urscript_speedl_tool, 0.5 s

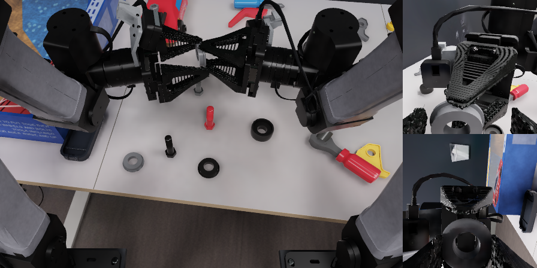R 7 380 390, -98 0 22, 0 100 1, 39. L -8 377 383, 99 -2 16, 16 1 -99, 68. Camera 555, -1 85 53, 100 1 0

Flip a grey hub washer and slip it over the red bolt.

speedl(in_tool([0.000, 0.000, 0.000, 0.00, 0.00, 0.00]), a=5) # right
rq_move(255) # right
speedl(in_tool([-0.001, -0.001, 0.000, -0.01, 0.00, 0.00]), a=5) # left
rq_move(69) # left
